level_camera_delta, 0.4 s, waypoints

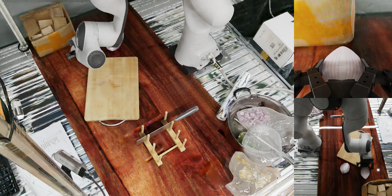R -310 959 788, -43 63 65, 85 4 52, 69. Camera 1000, 2 88 48, 100 -2 0

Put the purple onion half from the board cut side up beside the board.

R499504495519504506516
